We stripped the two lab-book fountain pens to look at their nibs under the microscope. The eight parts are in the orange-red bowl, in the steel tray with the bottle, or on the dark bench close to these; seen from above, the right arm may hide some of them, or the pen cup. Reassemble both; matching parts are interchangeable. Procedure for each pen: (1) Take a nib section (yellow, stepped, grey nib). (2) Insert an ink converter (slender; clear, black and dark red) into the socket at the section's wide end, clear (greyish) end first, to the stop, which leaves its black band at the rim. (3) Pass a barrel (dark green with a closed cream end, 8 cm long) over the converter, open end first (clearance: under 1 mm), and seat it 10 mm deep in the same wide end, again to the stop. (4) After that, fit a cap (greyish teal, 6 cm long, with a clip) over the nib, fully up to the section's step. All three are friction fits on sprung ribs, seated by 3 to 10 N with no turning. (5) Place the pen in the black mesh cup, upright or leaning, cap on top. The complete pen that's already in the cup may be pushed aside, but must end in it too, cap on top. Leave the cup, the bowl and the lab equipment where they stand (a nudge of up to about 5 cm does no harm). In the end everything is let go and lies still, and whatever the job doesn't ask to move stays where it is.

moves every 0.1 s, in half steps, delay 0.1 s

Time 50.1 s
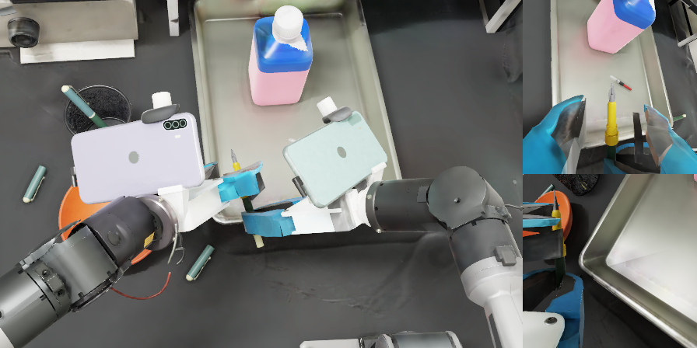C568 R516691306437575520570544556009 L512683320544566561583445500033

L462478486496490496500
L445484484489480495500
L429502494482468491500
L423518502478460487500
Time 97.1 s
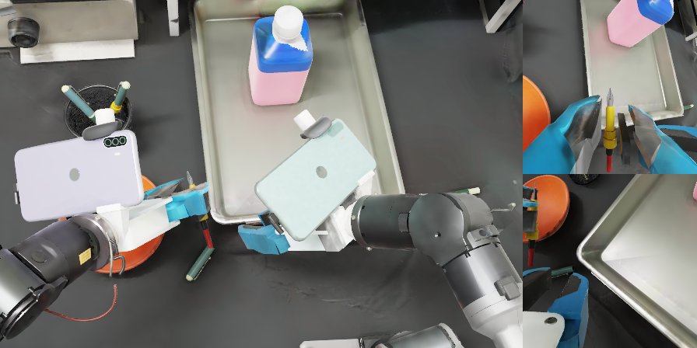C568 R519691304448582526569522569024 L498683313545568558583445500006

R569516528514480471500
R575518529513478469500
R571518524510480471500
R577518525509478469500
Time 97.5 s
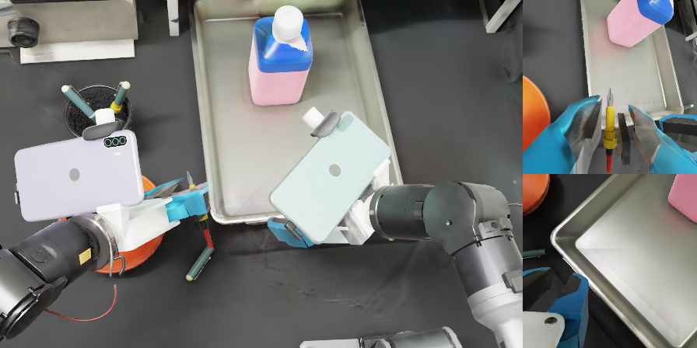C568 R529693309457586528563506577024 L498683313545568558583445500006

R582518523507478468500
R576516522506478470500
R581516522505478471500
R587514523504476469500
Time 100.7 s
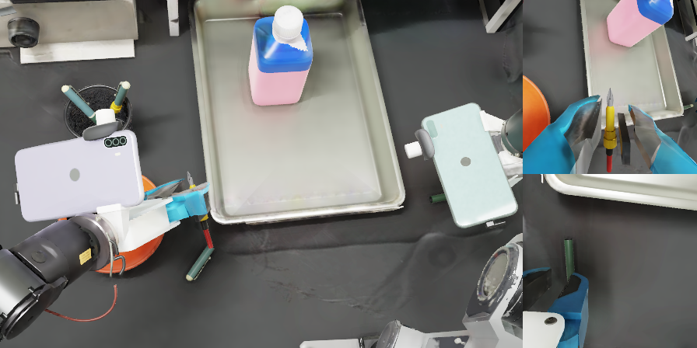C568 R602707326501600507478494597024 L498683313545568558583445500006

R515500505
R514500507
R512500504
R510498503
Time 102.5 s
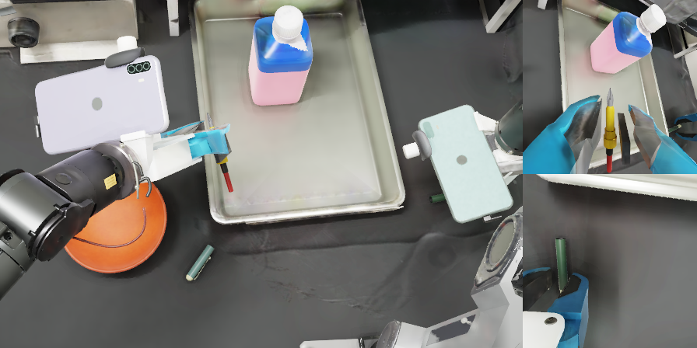C568 R603715327500600501477499597024 L504673331545566560583444499006

R488518496 L513506522
R487514496 L511514505
R487510494 L507518495
R487506494 L504514493
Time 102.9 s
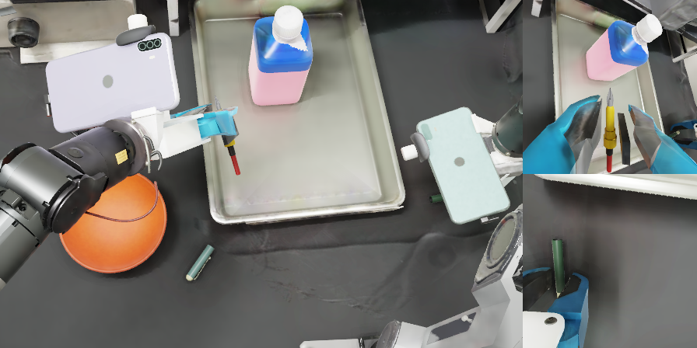C568 R603717328500600501477499597024 L506672335545566560583444499006

R487506494 L503512495
R487506494497502501476 L501510498
R487506494497500501476 L500508500
R489504495499500502489 L501508498
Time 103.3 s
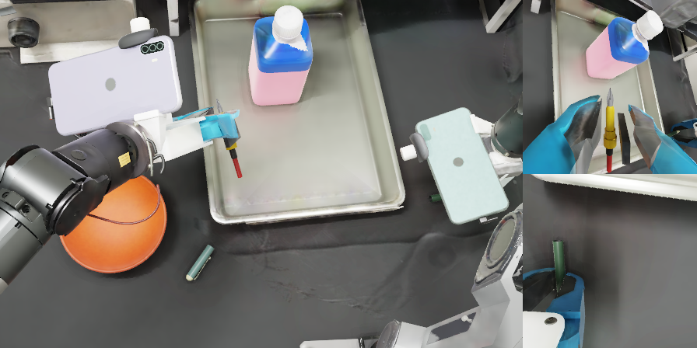C568 R603717327500600501477499597010 L506673335545566560583444499006

R494504495499500502492 L501508498
R494504495499500502492 L500508500
R496504496499500502492 L500508500
R496504496 L500506500
R496504496 L500504500
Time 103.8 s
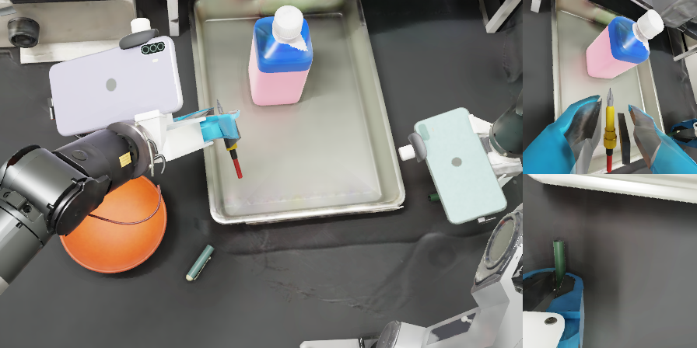C568 R602717327500600501477499597009 L506673335545567559583444500006

R496492496
R496480496500500500492
R489454499507504499492
R480428504516510499492
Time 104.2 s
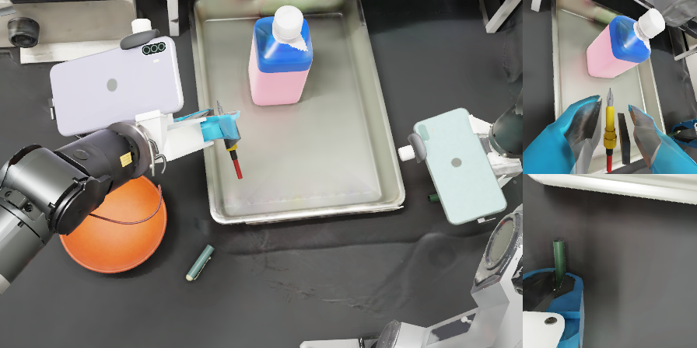C568 R602717327500600501477499597009 L507674335545567559583444500006

R462420517526522502492
R447428525528530507492
R429442525526536515492
R423450524526540520492
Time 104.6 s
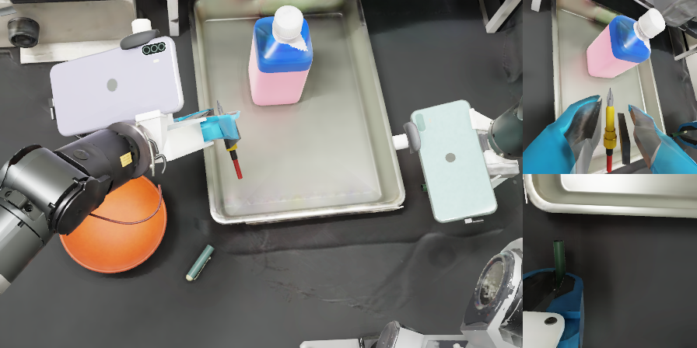C568 R595707328498599511488489599009 L507674335545567559583444500006

R445462520520528514492
R445462520517528515492
R438460521518530518492
R450464520515526514492
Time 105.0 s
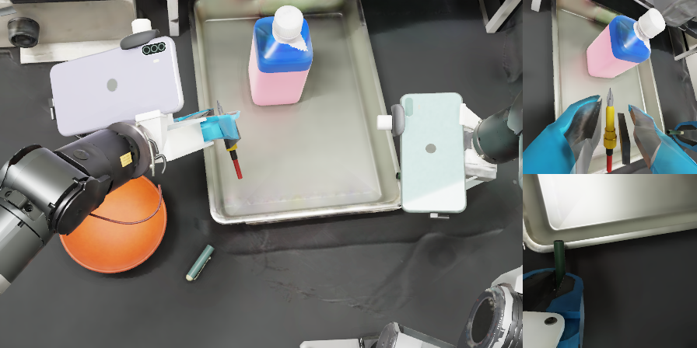C568 R584704328491598519507482598009 L507674335545567559583444500006

R440464517515526519492
R433464513513528522492
R442466513513524520492
R437466511512526521492
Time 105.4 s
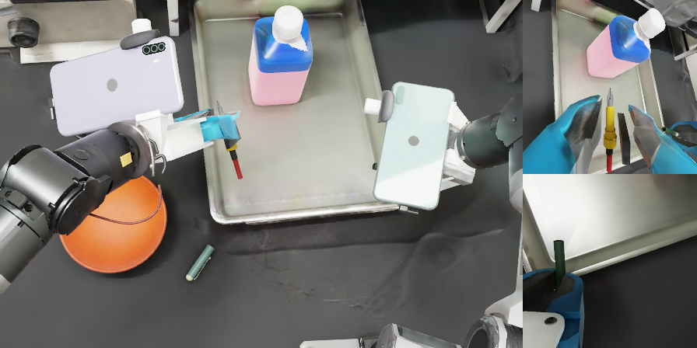C568 R573701329484596524523480595009 L507674335545567559583444500006

R432468506510528525492
R441470506509524522492
R434470503506524523492
R428468500505526525492
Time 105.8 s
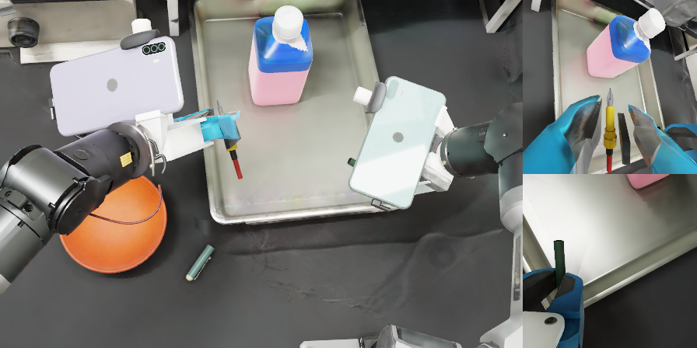C568 R562699327475593528539483591009 L507674335545567559583444500006

R437470500504522522492
R434472494501522525492
R429472489499524529492
R437474491499522524492
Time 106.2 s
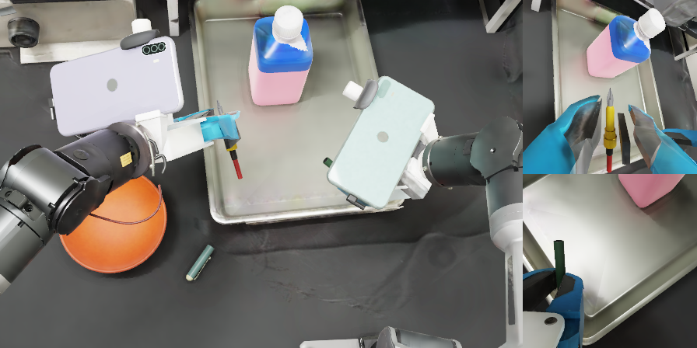C568 R551698324467590530551491585009 L507674335545567559583444500006

R435474488496522527492
R429472485495522529492
R439474488496518525492
R437474482494518526492
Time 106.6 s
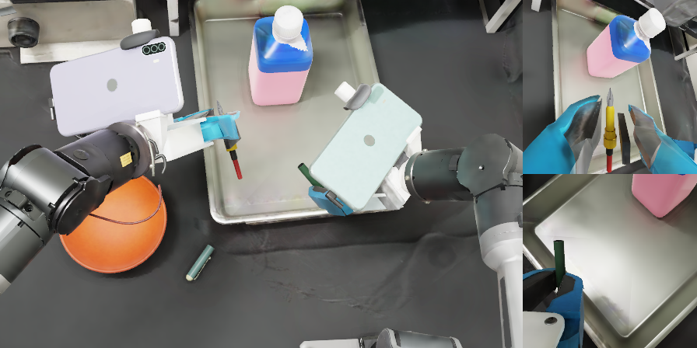C568 R540697319458586528562504579009 L506674335545567559583444500006

R434474476488520528492
R443476480490518524492
R442476478487518525492
R445476477488516523492
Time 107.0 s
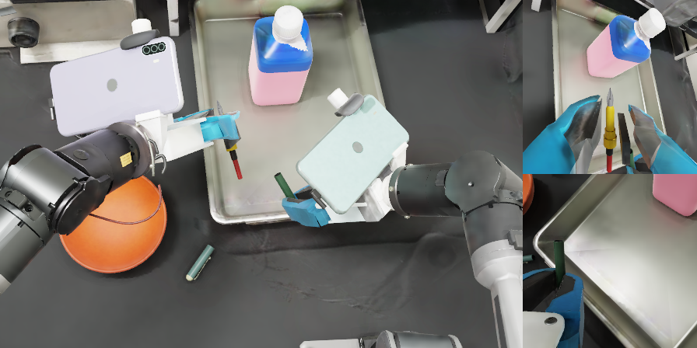C568 R531696314450583525567519571009 L506674335545567559583444500006

R447478476488516523492
R465478489494512517492
R470478494496510513492
R472476497496508513492
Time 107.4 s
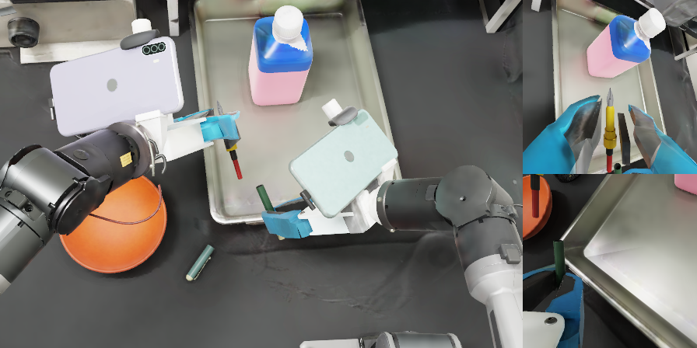C568 R524695308443579522570532564009 L506674335545567559583444500006

R471476495496508513492
R475476496496508512492
R477478497497506510492
R479478498498506508492
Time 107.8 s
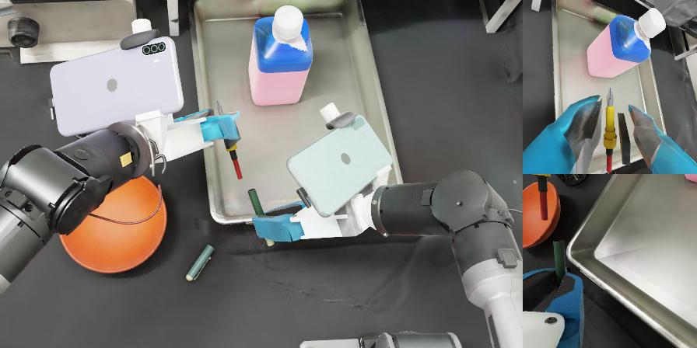C568 R520695306440577520570539560009 L506674335545567559583444500006

R485480504501504507492
R485476508501504507492
R483474512501504507492
R484474514502504505492
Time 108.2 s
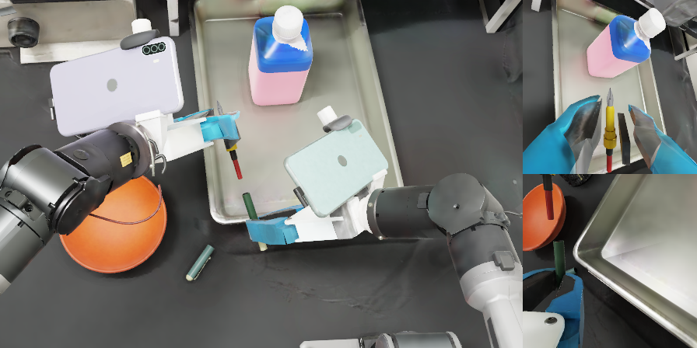C568 R518694305438576519570543557009 L506674335545567559583444500006

R488476514503504504492
R492478516
R496478518505502503492
R496478518505502503492
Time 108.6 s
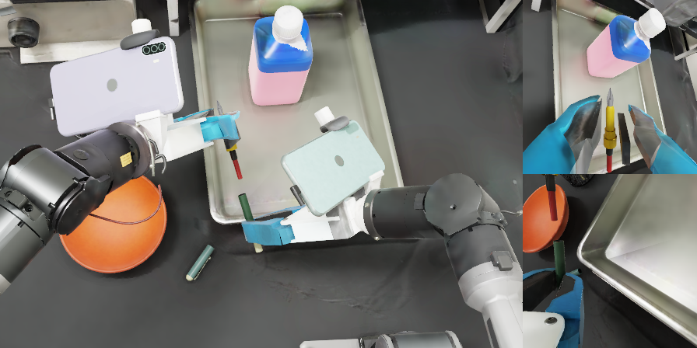C568 R517694304438576518570544556009 L506674335545567559583444500006

R496478518505502503492
R496482513
R498488508
R498494504
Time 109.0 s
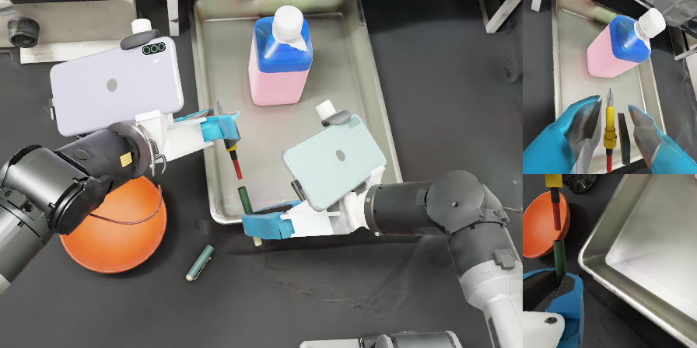C568 R516692306437575520570544556009 L506674335545567559583444500006

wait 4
L499502497
L500502496
L501504494
L502504492
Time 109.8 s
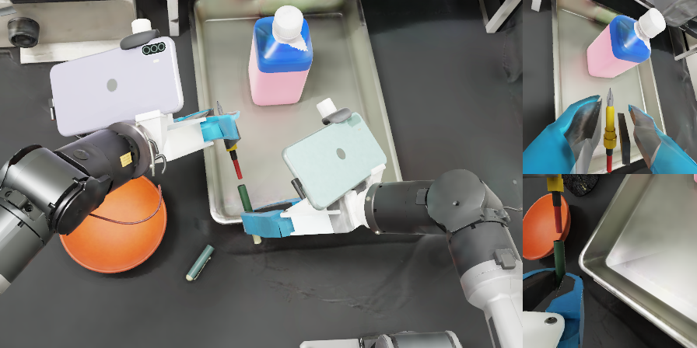C568 R516691306437575521570544556009 L506674335545567559583444500006

L502504492
L502502492
L502498492
L503496495
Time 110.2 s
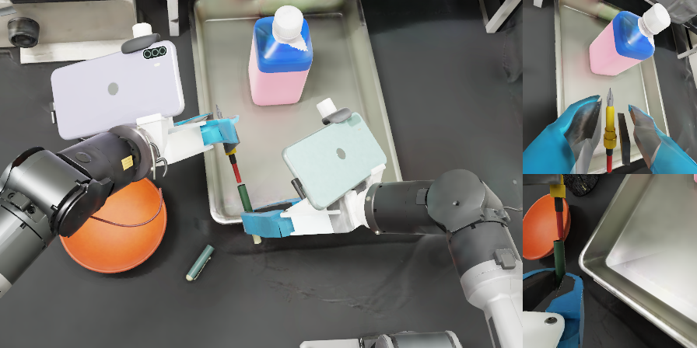C568 R516691306437575521570544556009 L506676334544568558583445501006

L502492496
L501492498
L503490499
L503490499
L503492499
L503494499
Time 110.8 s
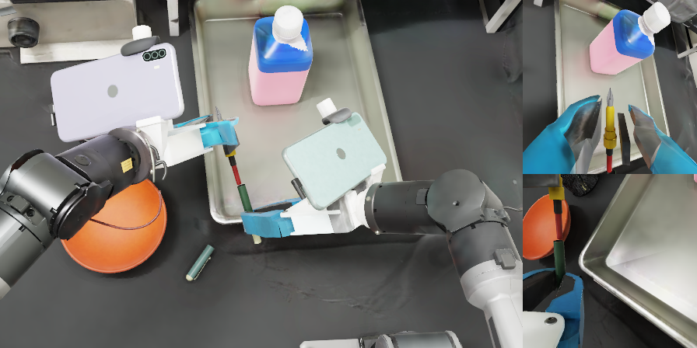C568 R516691306437575521570544556009 L506675333544568559583445501006

hold
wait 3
L501502498
L502502496
L503504495
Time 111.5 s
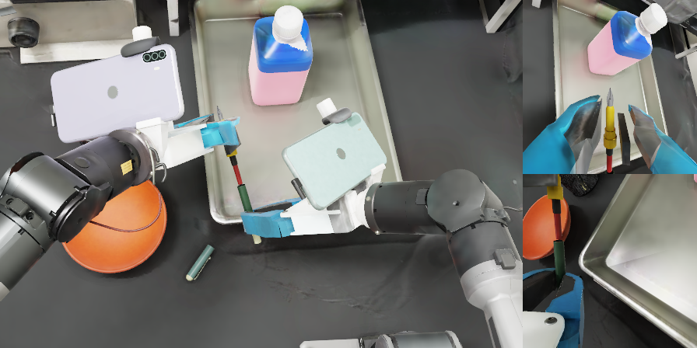C568 R516691306437575521570544556009 L507675333545567559583444500006

L503504495
L504504493
L503506490
L502506492
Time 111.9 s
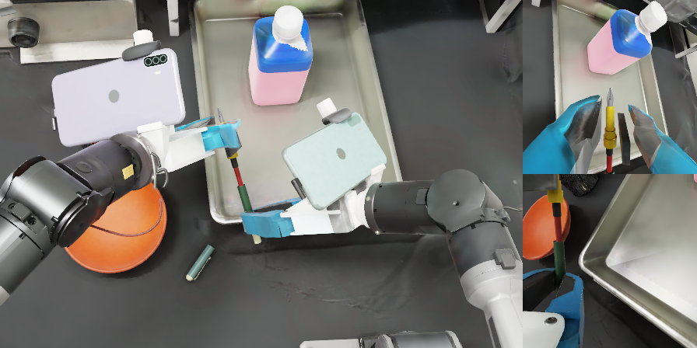C568 R516691306437575521570544556009 L507675332545567560583444500006

L504506493
L503506495
L501508494
L501506494
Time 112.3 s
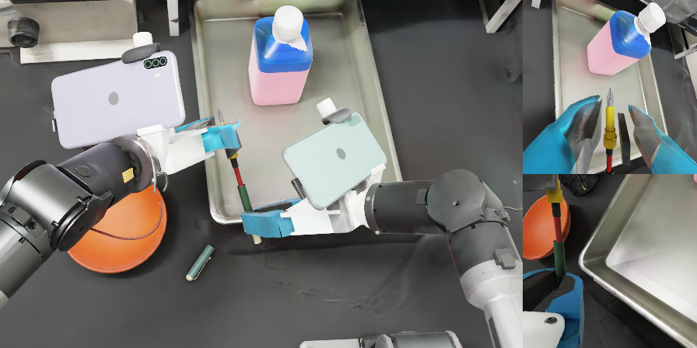C568 R516691306437575521570544556009 L507675332545566560583444499006

L501506494
L502504496
L499504497
L499504497
hold
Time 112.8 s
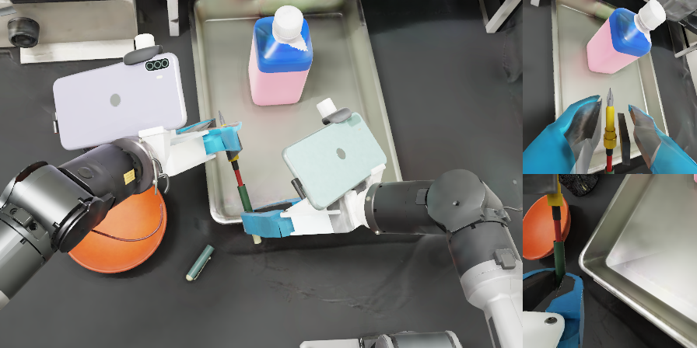C568 R516691306437575521570544556009 L507675332545567560583445499006

hold
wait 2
L504508491
L508512484
L511512483
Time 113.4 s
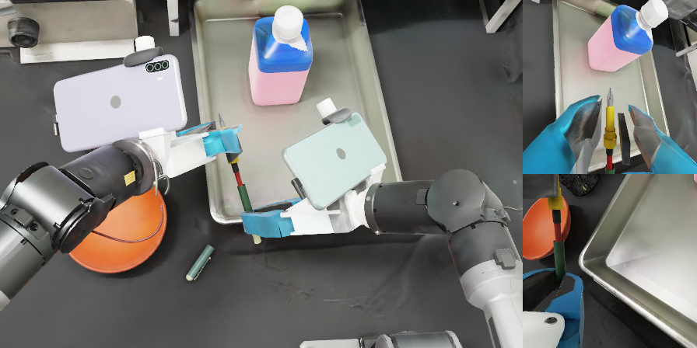C568 R516691306437575520570544556009 L507676331545567559583444500006

L511510483
L509512482
L509512482
L508512484
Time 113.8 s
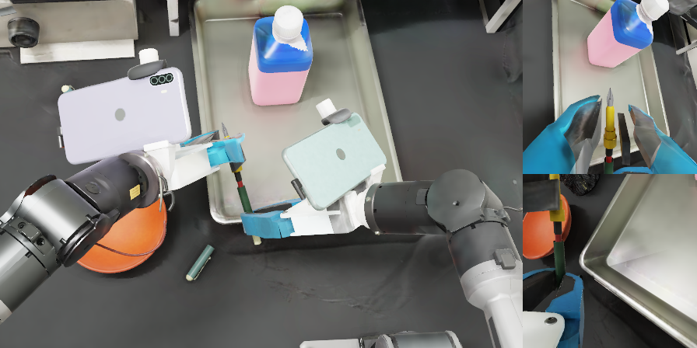C568 R516691306437575520570544556009 L509678328545567559583444501006

L507510486
L506508487
L506508487
L504506491
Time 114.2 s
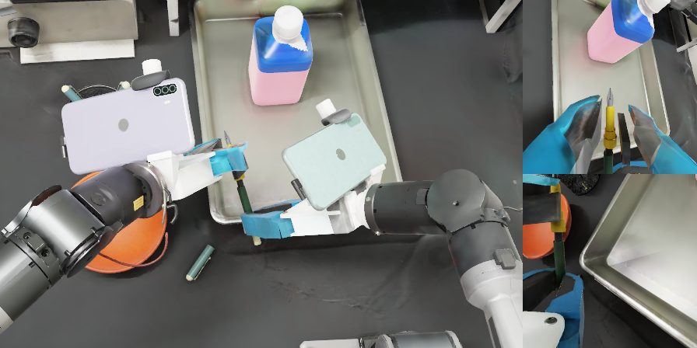C568 R516691306437575520570544556009 L510679326545567559583444501006

L503504495
hold
hold
hold
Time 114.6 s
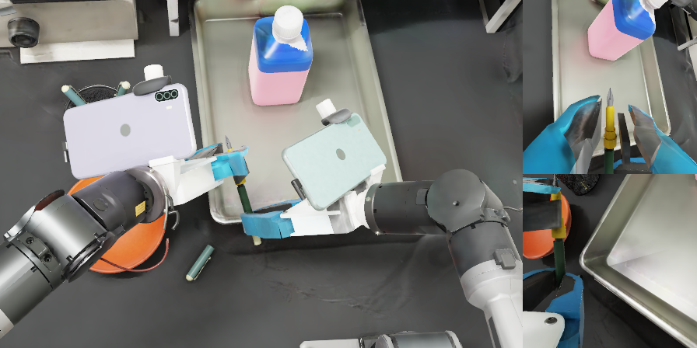C568 R516691306437575520570544556009 L510680325545567559583444501006

hold
L501496503
L501496503
L501496503
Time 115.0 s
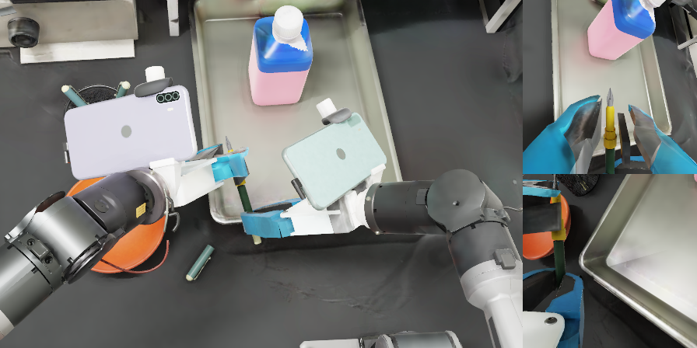C568 R516691306437575520570544556009 L510680325545567559583445500006

hold
L502498501
L503498499
L502500496
L503502495
L504504493
L504504491
